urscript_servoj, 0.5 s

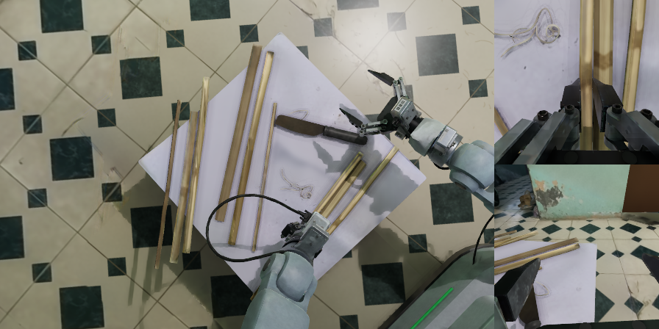R joints -78 73 28 115 15 -23 0, 539 -219 140, 95 13 -28, 14 -99 1, 101. L joints -45 -61 117 -106 -81 19 9, 393 56 32, 5 -34 -94, -99 -15 1, 12. Camera 555 93 1407, 3 -3 -100, -71 -70 0
servoj([-1.3567, 1.2716, 0.4890, 2.0082, 0.2679, -0.4036, 0.0040]) # right
rq_move(0) # right
servoj([-0.7797, -1.0677, 2.0384, -1.8444, -1.4054, 0.3296, 0.1655]) # left
rq_move(225) # left

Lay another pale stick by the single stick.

servoj([-0.7456, -1.0780, 2.0442, -1.8266, -1.3906, 0.3130, 0.1538]) # left
rq_move(194) # left
